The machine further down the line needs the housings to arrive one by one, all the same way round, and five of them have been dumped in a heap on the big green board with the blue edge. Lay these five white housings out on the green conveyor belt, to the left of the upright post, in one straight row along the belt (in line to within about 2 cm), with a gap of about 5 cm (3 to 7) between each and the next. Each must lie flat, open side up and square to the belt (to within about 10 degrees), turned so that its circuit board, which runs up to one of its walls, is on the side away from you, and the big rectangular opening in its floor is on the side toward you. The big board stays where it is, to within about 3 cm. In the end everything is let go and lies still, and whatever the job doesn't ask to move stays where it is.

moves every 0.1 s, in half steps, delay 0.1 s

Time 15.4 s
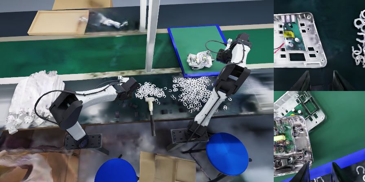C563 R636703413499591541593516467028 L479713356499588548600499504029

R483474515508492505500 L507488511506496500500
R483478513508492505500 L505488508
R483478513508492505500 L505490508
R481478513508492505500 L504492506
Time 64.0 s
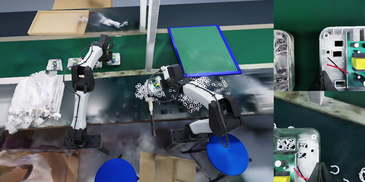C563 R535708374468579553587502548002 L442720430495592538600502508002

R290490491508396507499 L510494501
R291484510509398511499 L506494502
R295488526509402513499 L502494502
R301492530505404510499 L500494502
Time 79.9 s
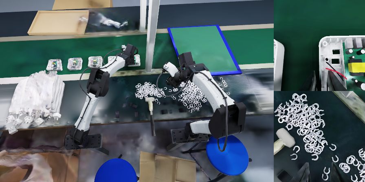C563 R544692365461587530562501578028 L479727434496577563600500507016

L502480498502502498500
L504448500506502496500
L504418504513500493500
L507384511519500491500
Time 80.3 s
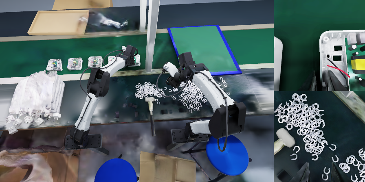C563 R544692365461587530562501578028 L479729433495578562600500507016

L492366473517506489500
L479356438515512487500
L461380391509520491512
L458402374507526491512
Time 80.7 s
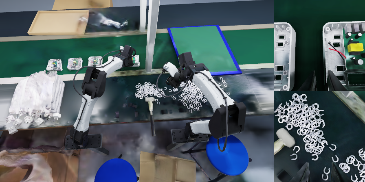C563 R544692365461587530562501578028 L476722424498579561600499504018

L452434366503530492507
L449456362498532494500
L447464361498532496500
L449466360498534498500
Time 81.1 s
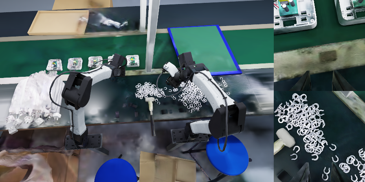C563 R544692365461587530562501578028 L466718398506584554600499492027

L449466358498534498500
L449472356496534500500
L449478358496532502500
L449488358492532503500
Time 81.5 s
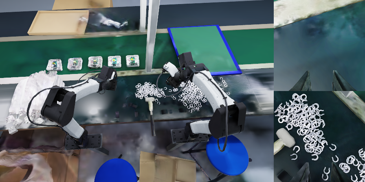C563 R544692365461587530562501578028 L455717372512587548597499477027

L459492382492526503500
L467496409492522503500
L482494446496516504500
L491494467496510502500
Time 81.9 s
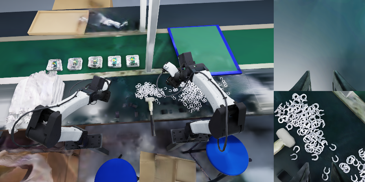C563 R544692365461587530562501578028 L449717355516589543594500467027

L495492482498506500500
L497490488
L497488490
L497488492
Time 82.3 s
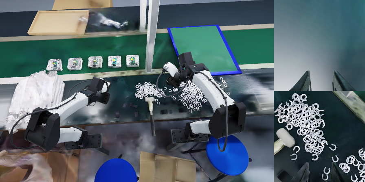C563 R544692365461587530562501578028 L448718353516590541593500464028

L498488494
L498490496
L498496496
hold
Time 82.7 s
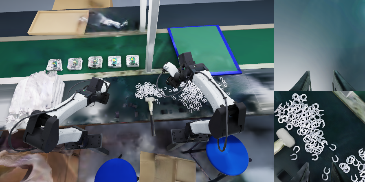C563 R544692365461587530562501578028 L448716352517589542593500463028

hold
hold
hold
hold
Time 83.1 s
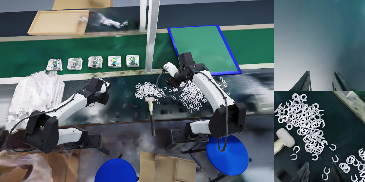C563 R544692365461587530562501578028 L448716352517590541593499463028

hold
hold
hold
hold
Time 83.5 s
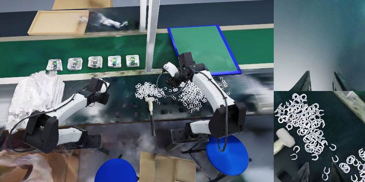C563 R544692365461587530562501578028 L448716351517590541593499463028

hold
hold
hold
hold
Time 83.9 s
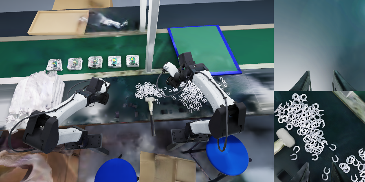C563 R544692365461587530562501578028 L448716351517590541593499463028

hold
hold
